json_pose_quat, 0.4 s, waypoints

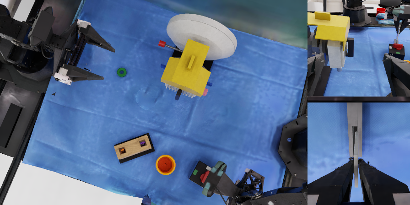R -208 -251 76, 0 0 -100, 97 -22 0, 3. L -5 189 283, -1 -99 -10, -100 1 1, 69. Camera -185 8 911, 19 6 -98, 31 -95 0
{"right": {"position": [-0.208, -0.251, 0.076], "rotation": [0.002, 0.782, 0.623, 0.000], "gripper": 0.003}, "left": {"position": [-0.005, 0.189, 0.283], "rotation": [0.479, 0.527, -0.523, 0.469], "gripper": 0.069}}

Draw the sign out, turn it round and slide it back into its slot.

{"right": {"position": [-0.210, -0.250, 0.087], "rotation": [0.000, 0.525, 0.851, 0.003], "gripper": 0.000}, "left": {"position": [-0.004, 0.188, 0.283]}}
